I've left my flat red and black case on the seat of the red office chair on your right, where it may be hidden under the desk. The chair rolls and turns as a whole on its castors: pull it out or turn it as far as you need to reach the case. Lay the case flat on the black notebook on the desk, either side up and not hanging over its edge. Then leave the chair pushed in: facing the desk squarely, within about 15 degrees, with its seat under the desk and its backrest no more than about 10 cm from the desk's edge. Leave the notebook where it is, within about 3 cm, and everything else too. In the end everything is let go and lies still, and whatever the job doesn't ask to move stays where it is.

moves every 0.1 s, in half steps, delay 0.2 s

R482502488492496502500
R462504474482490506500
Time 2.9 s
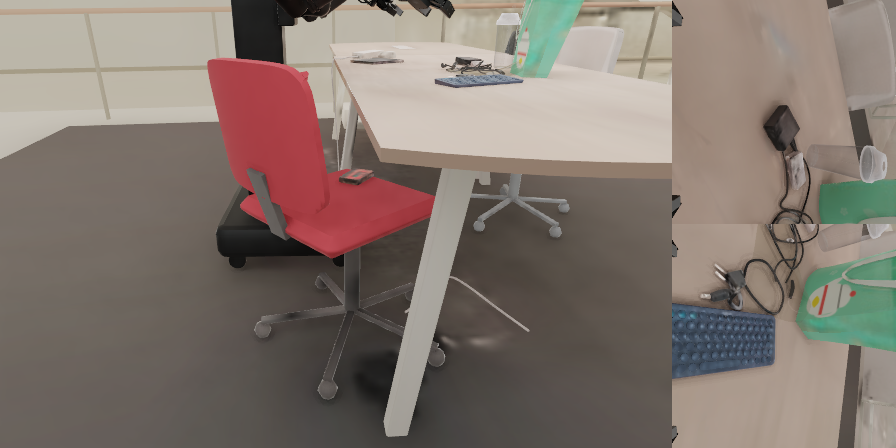C525 R580503621574558535540504409107e465488632 L577503831576558470463501407107e467493808

R434506452468486512500
R418506440460482514500
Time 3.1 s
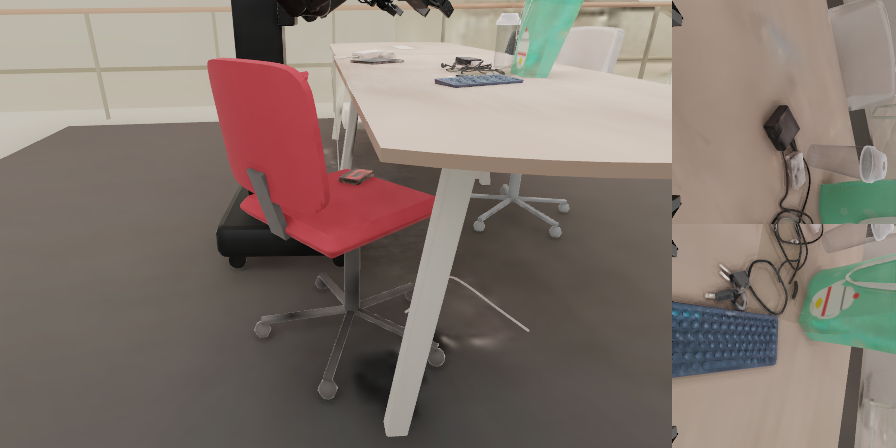C525 R579503620573558535541502409107e464488632 L577503831576558470463501407107e467493808

R404510434456478516500
R398512430454478518500
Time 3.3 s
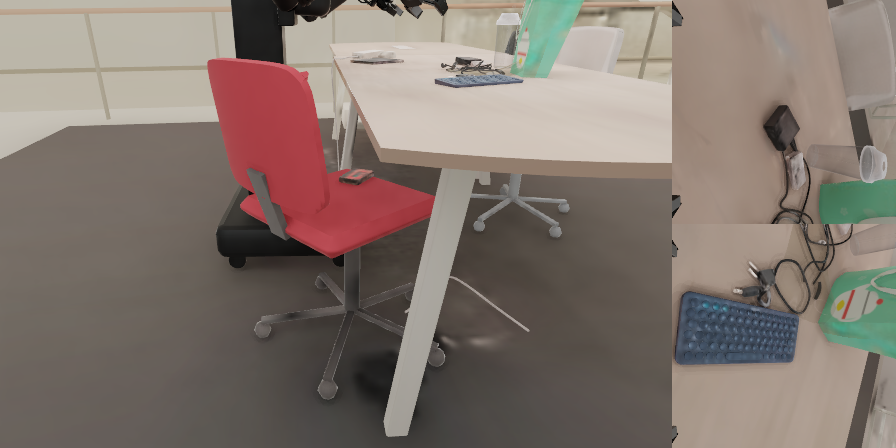C525 R571504614568566531548491413107e457482628 L577503831576558470463501407107e467493808

R396512428452478518500
R396510428452476518500
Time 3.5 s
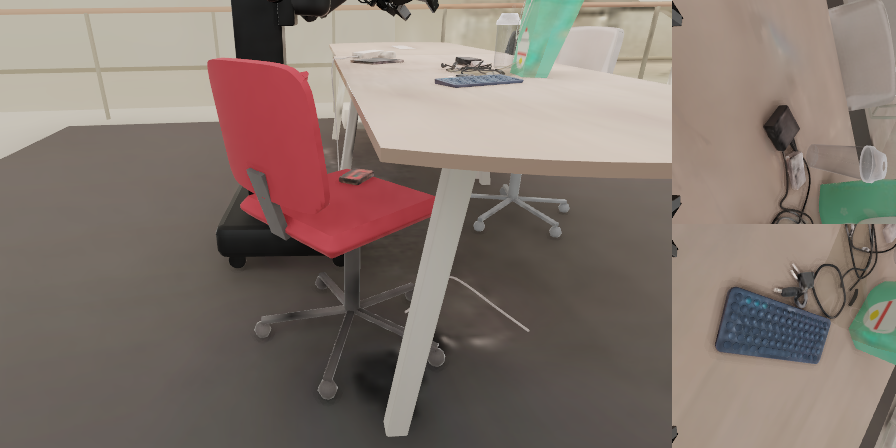C525 R561504607562574524556480420107e449475625 L577503831576558470463501407107e467493808

R392512426454478518500
R390512426456478518500
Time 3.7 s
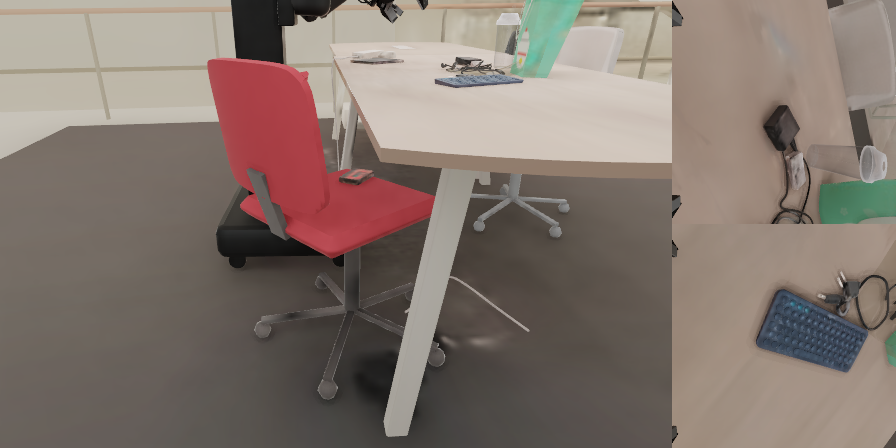C525 R551505600556581516564469430107e442468625 L577503831576558470463501407107e467493808

R388510426456478518500
R386508424456478518500
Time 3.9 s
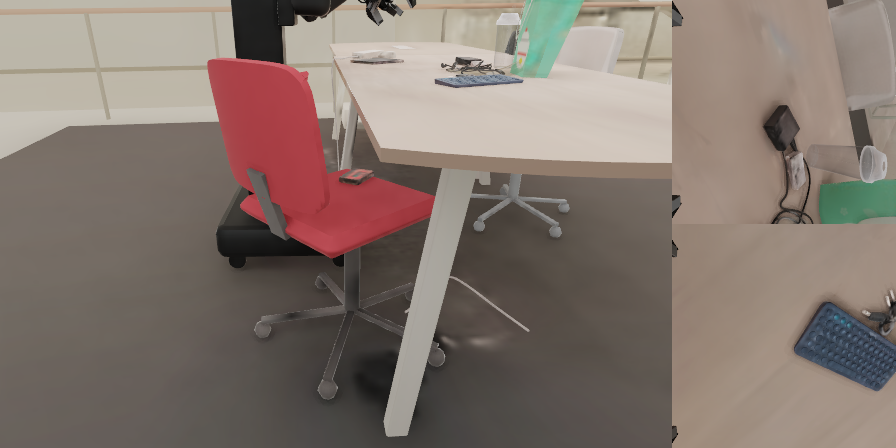C525 R544506595552585509570463439107e437463626 L577503831576558470463501407107e467493808

R382510424456476518500
R380510424456474518500
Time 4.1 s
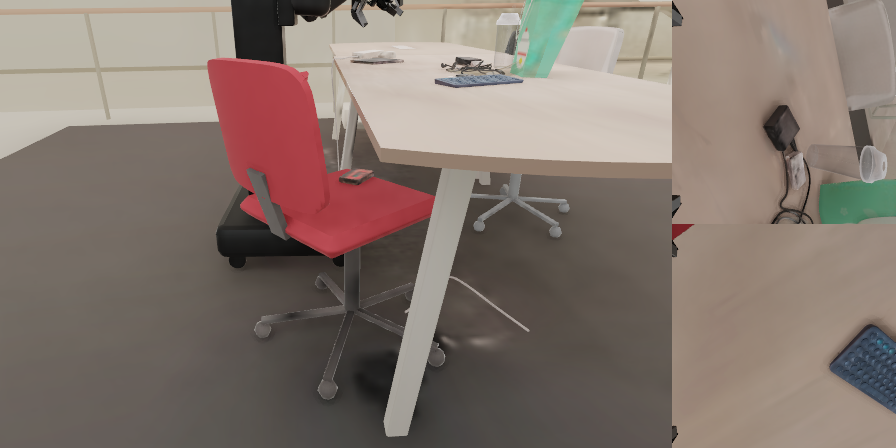C525 R530507586546589496579457456107e430455629 L577503831576558470463501407107e467493808

R376508424458474520500
R374508424460474520500
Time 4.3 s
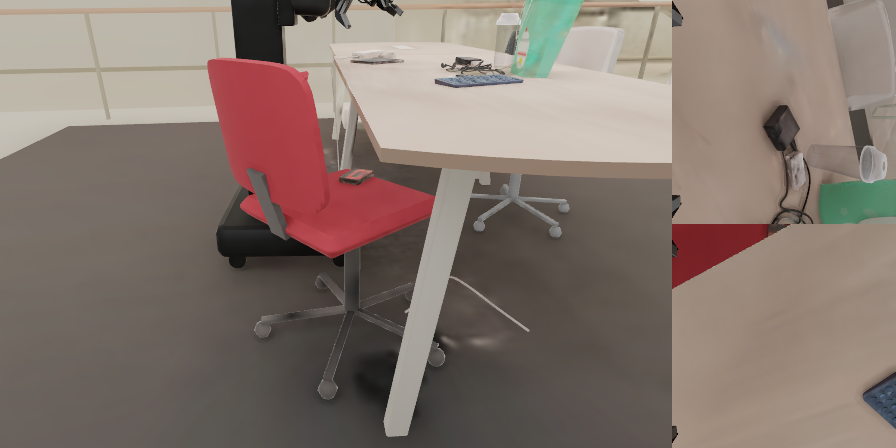C525 R519508578542590485585456472107e425449631 L577503831576558470463501407107e467493808

R372506426464472520500
R370506428466470520500e482440514
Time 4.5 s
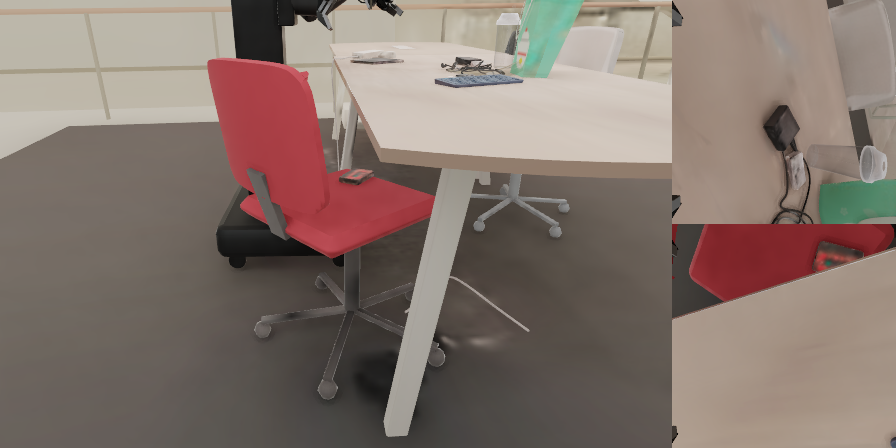C525 R510508572539589477589457484107e422444633 L577503831576558470463501407107e467493808

R368506430470470520500e488440506
R364508436476470520500
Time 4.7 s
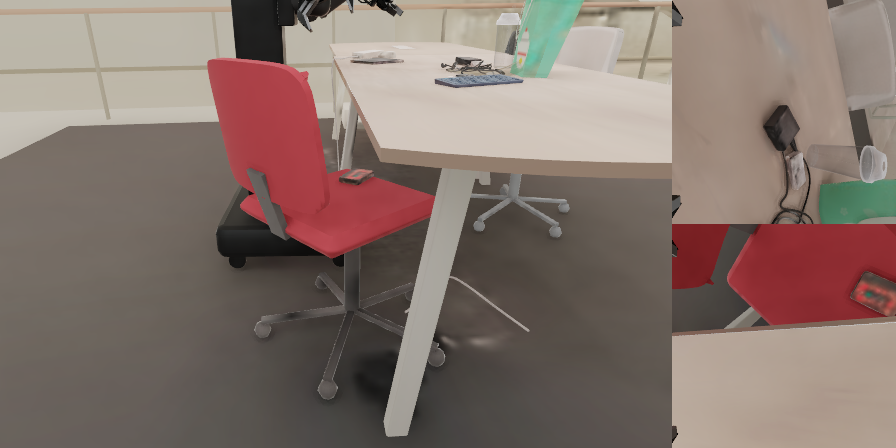C525 R495509562536587467593463505107e420438636 L577503831576558470463501407107e467493808

R364508442486470522500
R362508446494468524500
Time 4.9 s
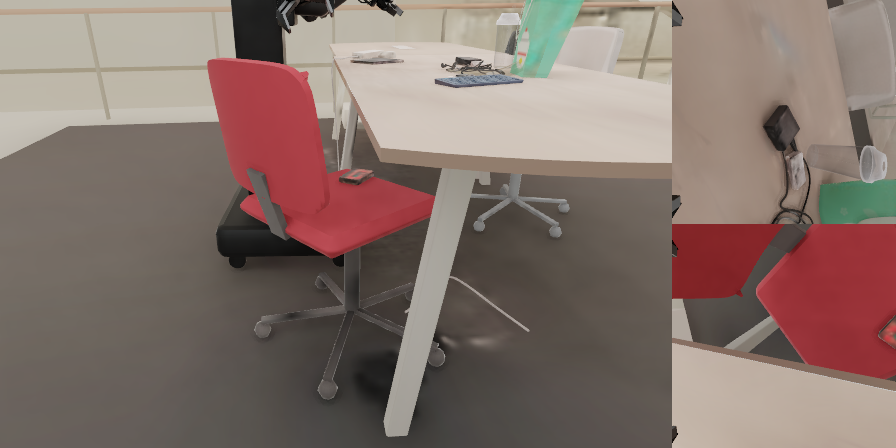C525 R482510555535586462593471520107e419432636 L577503831576558470463501407107e467493808

R366506450500466526500
R362510456508468528500
